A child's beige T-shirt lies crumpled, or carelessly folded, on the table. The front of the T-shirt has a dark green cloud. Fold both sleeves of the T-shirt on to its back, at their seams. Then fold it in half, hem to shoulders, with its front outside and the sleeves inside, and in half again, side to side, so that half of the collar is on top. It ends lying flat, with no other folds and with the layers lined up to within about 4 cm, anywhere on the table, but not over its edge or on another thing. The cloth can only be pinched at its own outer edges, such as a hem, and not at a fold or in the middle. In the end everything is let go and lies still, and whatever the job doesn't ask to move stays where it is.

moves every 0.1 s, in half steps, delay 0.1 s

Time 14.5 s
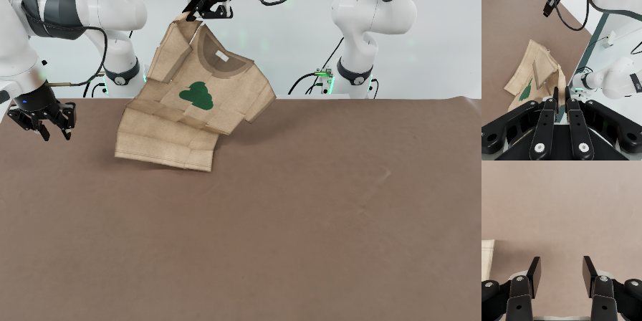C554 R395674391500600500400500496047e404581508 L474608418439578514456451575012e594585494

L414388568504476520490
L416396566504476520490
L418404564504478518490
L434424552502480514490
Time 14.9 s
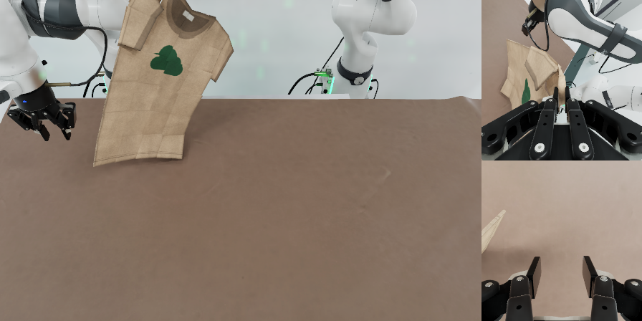C554 R395674391500600500400500496047e404581508 L461591428429570510455445570012e593584496

L448442540502482510490
L470466518500486504490
L486484504498488500490
L494494494498490498490
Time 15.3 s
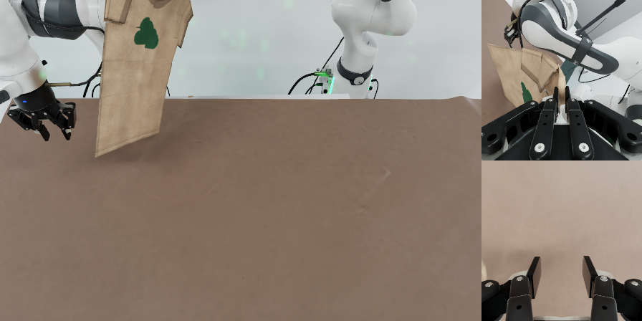C554 R395674391500600500400500496047e404581508 L453583435424565508456440567012e592584497

L496498492498492498490
L496500494498492496490
L496500494498492496490
L496498496498494498490
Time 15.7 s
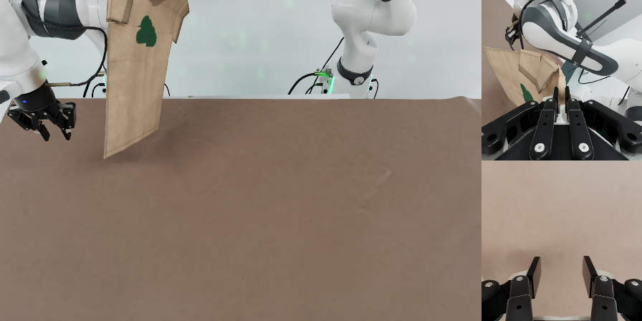C554 R395674391500600500400500496047e404581508 L453582434424565506454441566012e592584497

L494498498
hold
hold
hold
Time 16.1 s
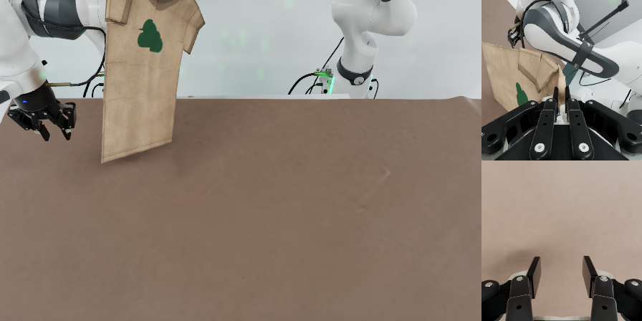C554 R395674391500600500400500496047e404581508 L453582434425566504453441566012e592585497

hold
hold
hold
hold
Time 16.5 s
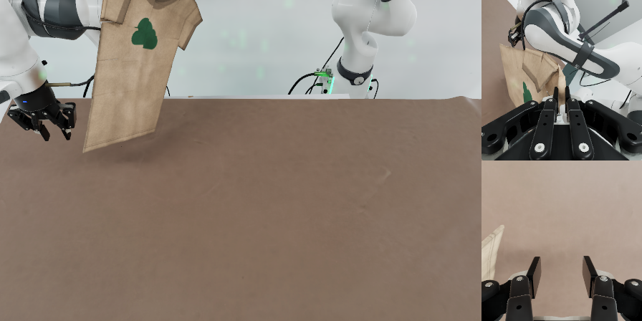C554 R395674391500600500400500496047e404581508 L453582434425565504453441566012e592585497

hold
hold
hold
hold
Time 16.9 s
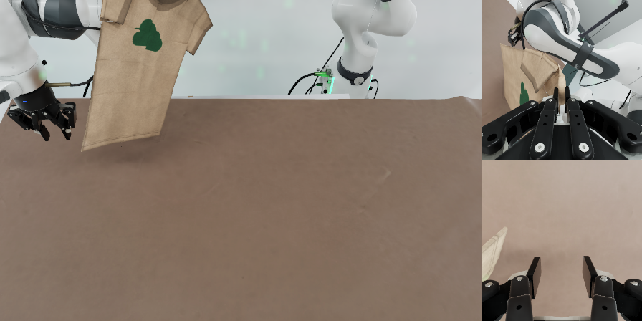C554 R395674391500600500400500496047e404581508 L453582434424565504453441566012e592585497

hold
hold
hold
hold
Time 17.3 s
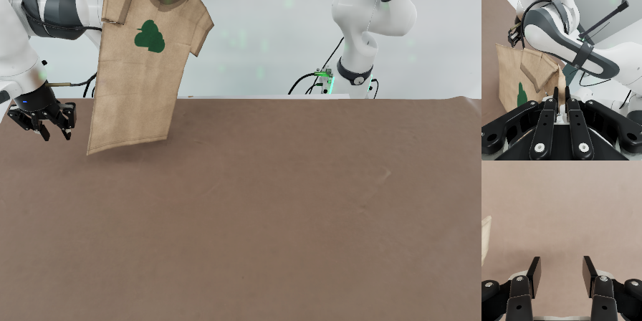C554 R395674391500600500400500496047e404581508 L453582434424565504453441566012e592585497

hold
hold
hold
hold
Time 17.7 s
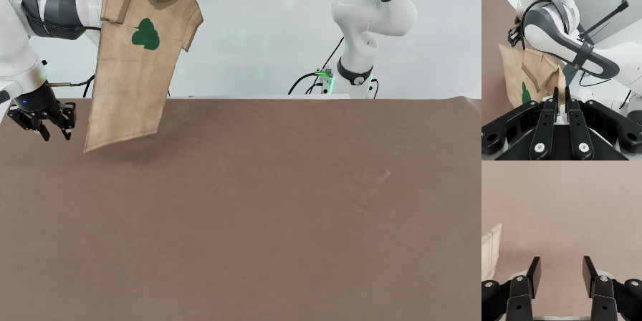C554 R395674391500600500400500496047e404581508 L453582434424565504453441566012e592585497

hold
hold
hold
hold
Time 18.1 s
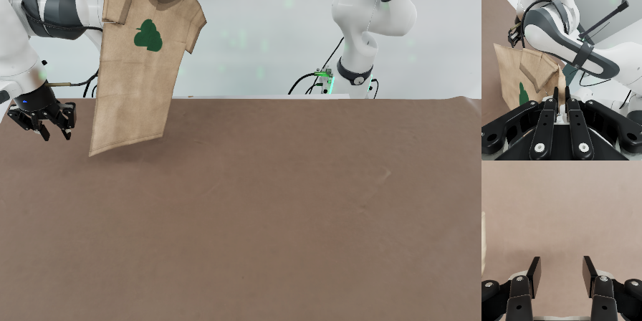C554 R395674391500600500400500496047e404581508 L453582434424565504453441566012e592585497

hold
hold
hold
hold
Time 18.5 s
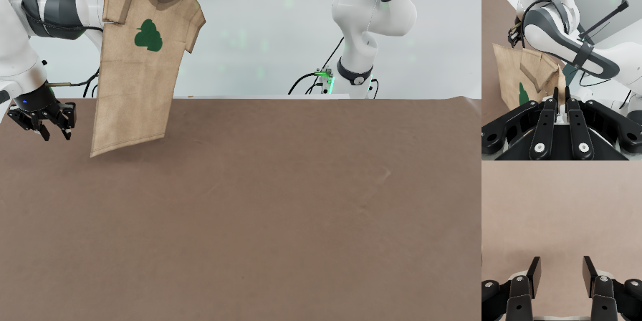C554 R395674391500600500400500496047e404581508 L453582434424565504453441566012e592585497

hold
hold
hold
hold
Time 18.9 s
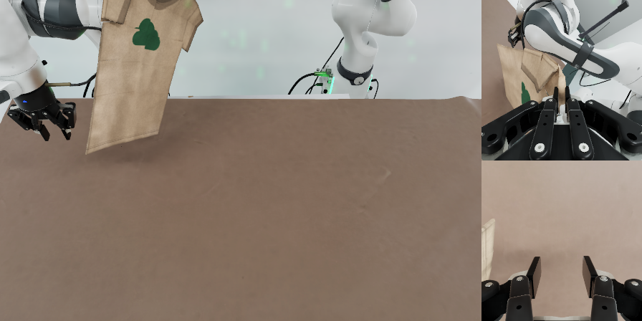C554 R395674391500600500400500496047e404581508 L453582434424565504453441566012e592585497

hold
hold
hold
hold
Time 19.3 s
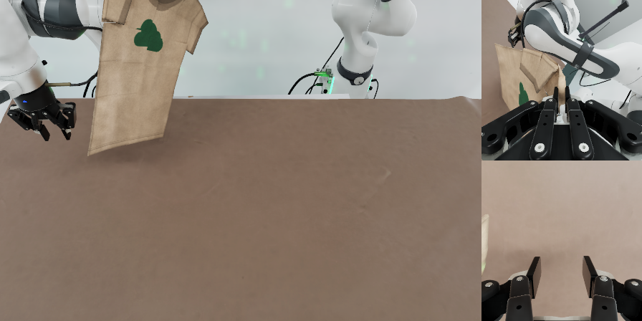C554 R395674391500600500400500496047e404581508 L453582434425565504453441566012e592585497

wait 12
L514518494
L526536486
L548550474498498498490
L566552466
L574548462500494500490
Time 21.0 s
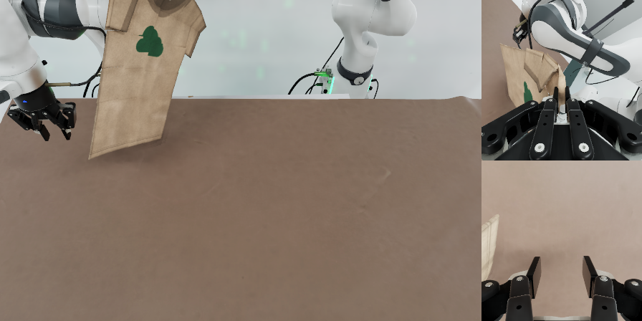C554 R395674391500600500400500496047e404581508 L456587431426567504452443567012e593584499

L580544462500494498490
L582542462498494498490
L584540464500496498490
L564530476
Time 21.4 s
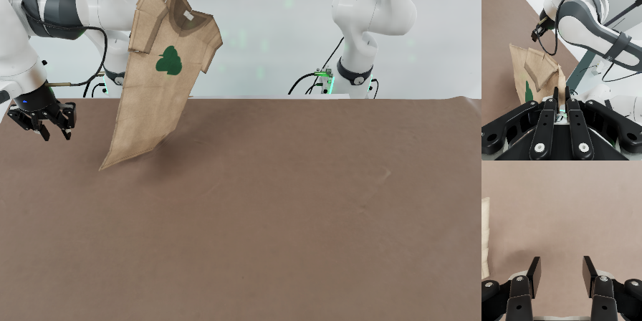C554 R395674391500600500400500496047e404581508 L467594424428569501449446567012e597583503

L564528476500496500490
L564530474
L572534470500496500490
L560528476
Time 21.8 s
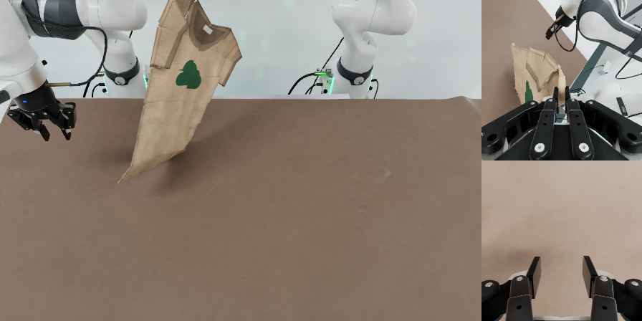C554 R395674391500600500400500496047e404581508 L477599418430571498446448567012e599583507

L560528474502496500490
L562530474500498500490
L568534468500498500490
L556528476
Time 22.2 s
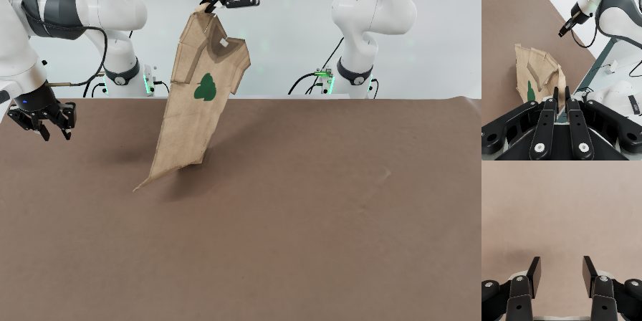C554 R395674391500600500400500496047e404581508 L487604412432573496444451566012e601582509

L556532474502496500490
L556536474502496500490
L562542468500494498490
L550534476
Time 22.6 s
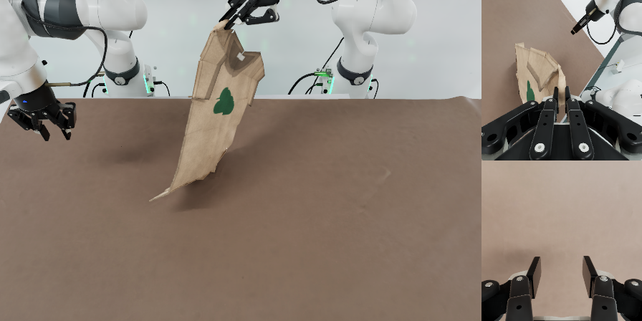C554 R395674391500600500400500496047e404581508 L496610407434575494441453566012e602582510

L552538474500496496490
L552544470500494496490
L560552464500494492490
L550544470498494494490
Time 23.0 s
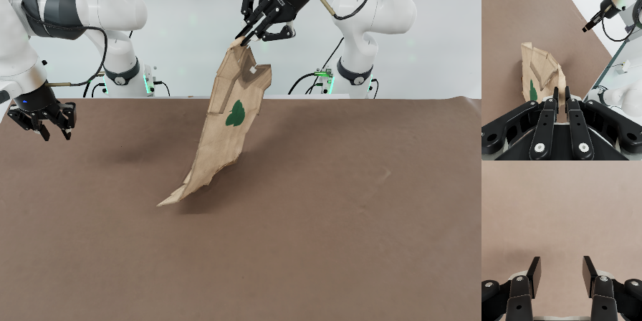C554 R395674391500600500400500496047e404581508 L503616402436576493439454564012e603582510

L552546466498494492490
L554550462498492490490
L560556454496490488490
L548546460496492492490
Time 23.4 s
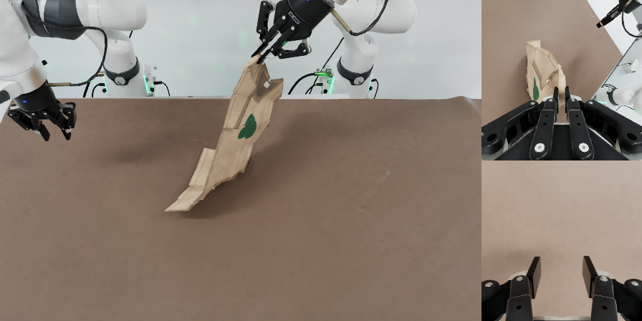C554 R395674391500600500400500496047e404581508 L512623397440579492435457562012e603582510

L546550458496492492490
L548554454496492492490
L556560448496492490490
L544550454498494492490
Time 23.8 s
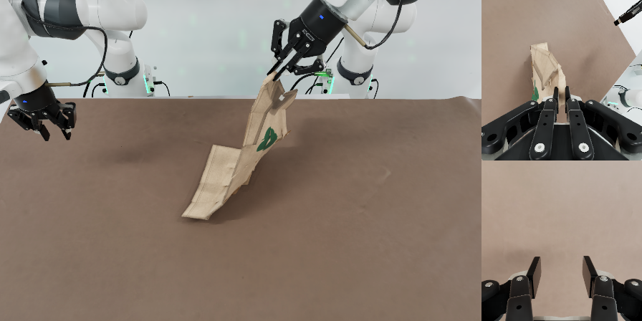C554 R395674391500600500400500496047e404581508 L520629392444582489430460560012e603582510

L544552450498494492490
L544554444498494490490
L550562436498492490490
L540552446498494492490
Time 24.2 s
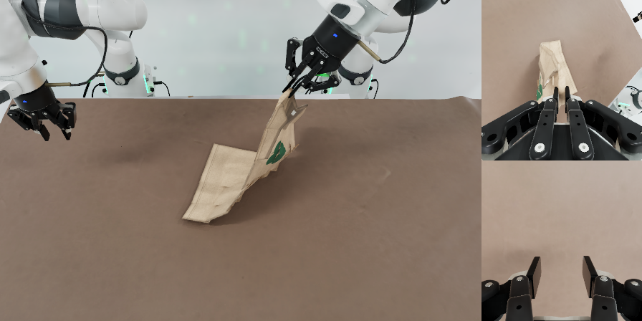C554 R395674391500600500400500496047e404581508 L528636387448584487427464558012e603582508

L540552440500494492490
L542554436500494490490
L548556428500492488490
L536546436500494492490
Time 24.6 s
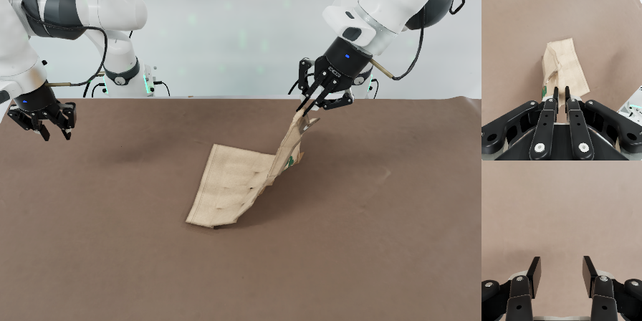C554 R395674391500600500400500496047e404581508 L535644380453587485423468555012e603582504

L534544430500494492490
L534542422500494492490
L540546414502494490490
L530538424502494492490
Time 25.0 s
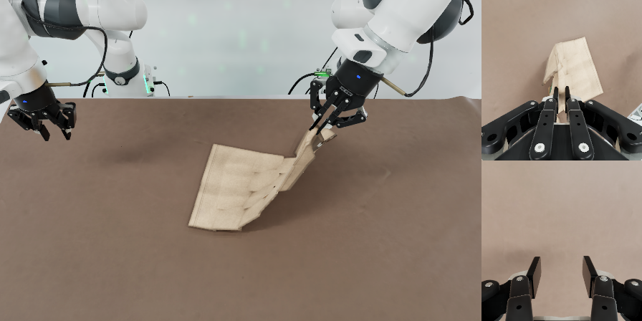C554 R395674391500600500400500496047e404581508 L542650373458589484420471553012e603583499

L530540418502492492490
L530540414504492492490
L536544408504490490490
L528536420504490494490
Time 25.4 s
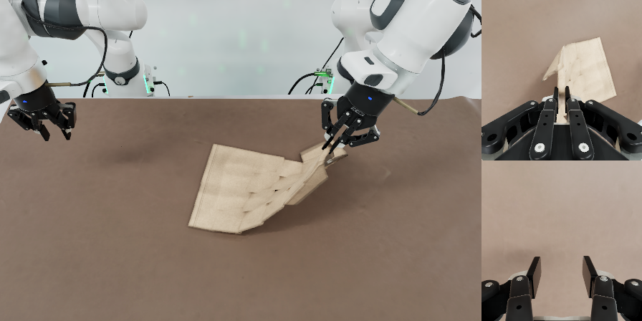C554 R395674391500600500400500496047e404581508 L549656365463591485418475551012e603584491

L528540418504490494490
L532542416504490492490
L538546410506488490490
L528538422504490492490
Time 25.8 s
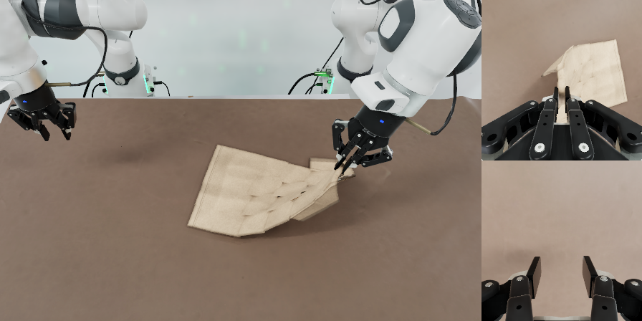C554 R395674391500600500400500496047e404581508 L555661356467593485415478548012e603586483

L528540420506490492490
L532544418506490492490
L538548412506490490490
L530540424506490492490
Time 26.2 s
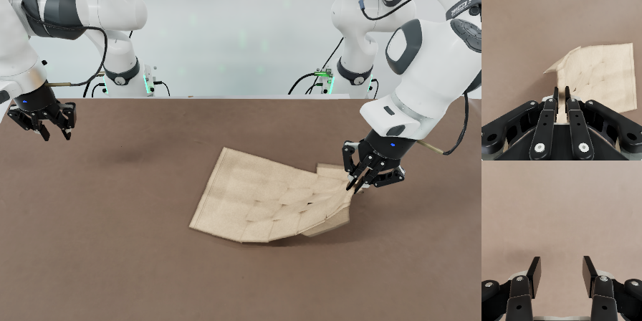C554 R395674391500600500400500496047e404581508 L561666347472595485413481545012e603590474

L532546426508490492490
L536552426508488490490
L542558422508488488490
L532550434506490490490
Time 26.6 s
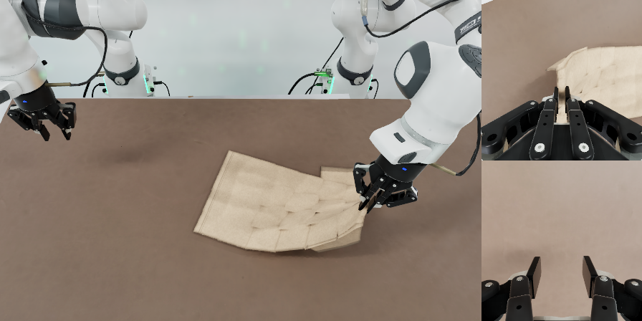C554 R395674391500600500400500496047e404581508 L567672339477596486410485542012e603595466

L532560444508488488490
L536570456508486484490
L542580462510484482490
L530568468508488486490
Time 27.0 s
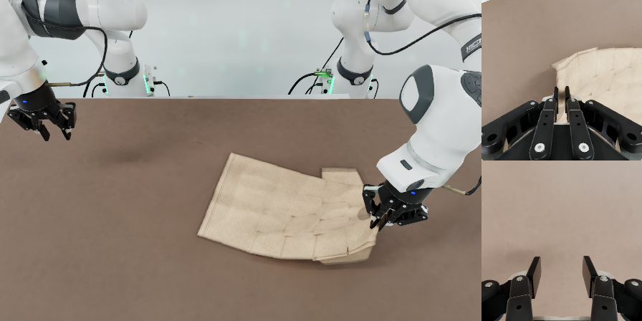C554 R395674391500600500400500496047e404581508 L574680333484598488408489537012e603599458

L526572482508488486490
L526576494510488484490
L530586506510486482490
L520572506508488484490
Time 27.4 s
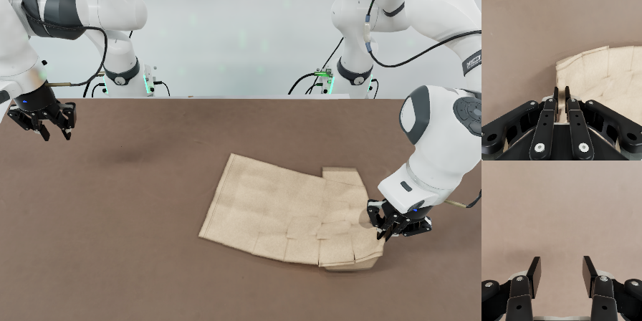C554 R395674391500600500400500496047e404581508 L580690332491599492406494533012e603603454

L518572524508488488490
L516570540508490490490
L518574554508490490490
L514560546504492492490
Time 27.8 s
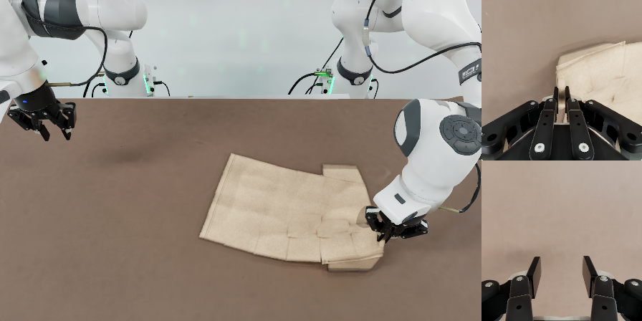C554 R395674391500600500400500496047e404581508 L584700336496600498404497529012e602604453

L508552560502492494490
L506544572500494494490
L504540582500494494490
L504534576498494494490
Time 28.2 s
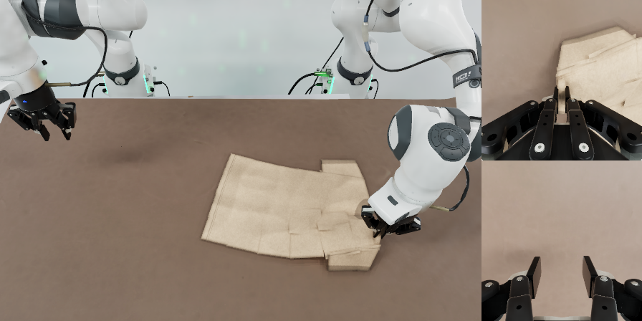C554 R395674391500600500400500496047e404581508 L586708343498600500404498527012e602602455

L506532544498496496490
L510530514498496496490
L510530490
L508528484
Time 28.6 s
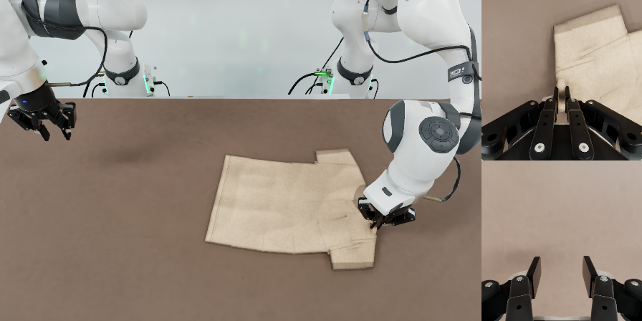C554 R395674391500600500400500496047e404581508 L587711350499600501403499526012e602599459

L504528476
L502528470
L500526466
L500524462
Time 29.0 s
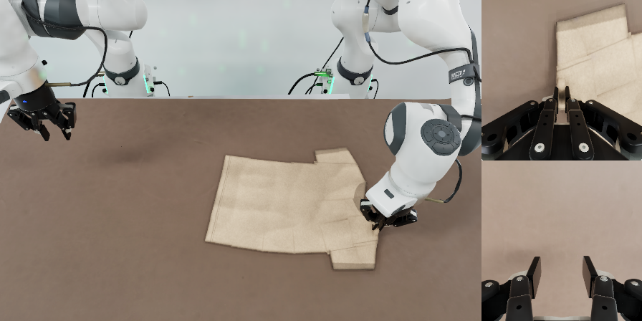C554 R395674391500600500400500496047e404581508 L588713349499600501403499525012e603600458

L500524460
L500524460
L500524466
L500522472
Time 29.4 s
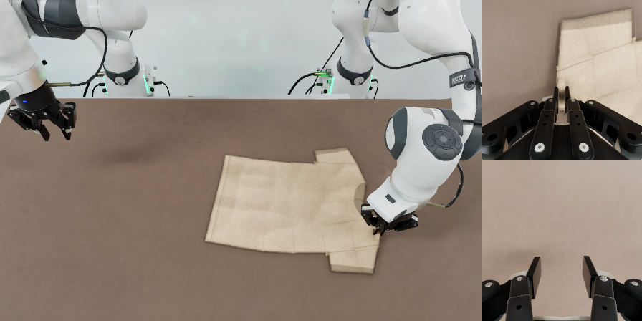C554 R395674391500600500400500496047e404581508 L589713346499600500403499525012e602601456

L500520478
L500516480
L500516482
L498514484
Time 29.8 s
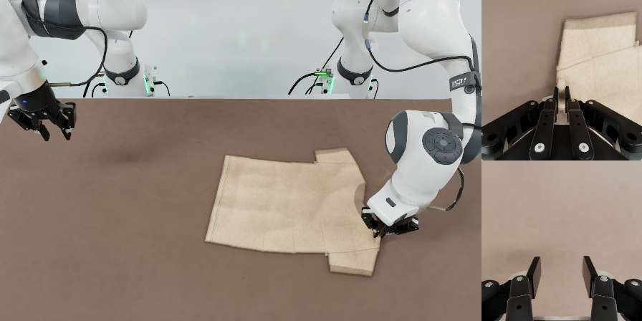C554 R395674391500600500400500496047e404581508 L589714345500600500403500525012e602602455

L498512490
L498506494
hold
L498496502
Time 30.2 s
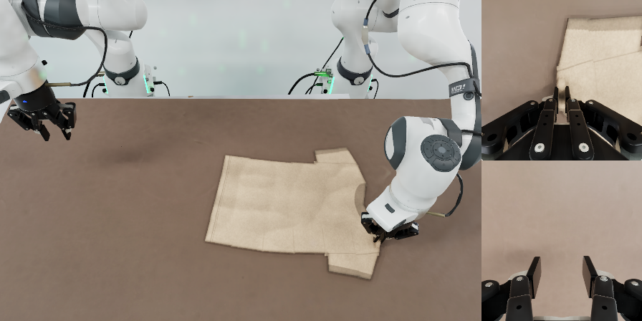C554 R395674391500600500400500496047e404581508 L589717343500600500403500526012e602604453

L498494504
L498496504
L500496506
L502496506
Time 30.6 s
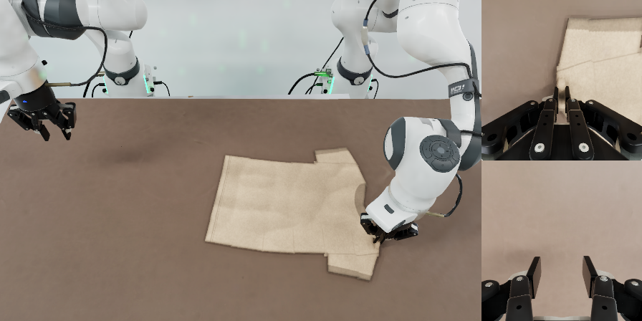C554 R395674391500600500400500496047e404581508 L588716343500600500403500525012e602605453

L502496506
L502496506
L500496506
L500496504
L500496504
L500498504
L500498504
L500500504
